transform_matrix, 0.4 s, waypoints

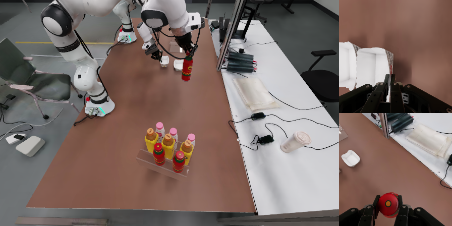R 617 -491 468, 34 37 -86, 73 -68 0, 36. L 404 18 67, 45 -12 -88, -89 -2 -45, 2. Camera 534 -1246 930, -2 59 -80, 100 4 0
right matrix: 0.593 0.730 0.341 0.617 0.630 -0.684 0.368 -0.491 0.502 -0.003 -0.865 0.468; gripper: 0.036
left matrix: -0.032 -0.891 0.453 0.404 -0.993 -0.024 -0.118 0.018 0.116 -0.453 -0.884 0.067; gripper: 0.002

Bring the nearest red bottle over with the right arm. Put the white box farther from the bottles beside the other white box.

right matrix: 0.553 0.758 0.345 0.630 0.639 -0.652 0.408 -0.472 0.535 -0.005 -0.845 0.460; gripper: 0.000
left matrix: -0.042 -0.889 0.457 0.400 -0.988 -0.032 -0.153 0.006 0.151 -0.457 -0.876 0.045; gripper: 0.000
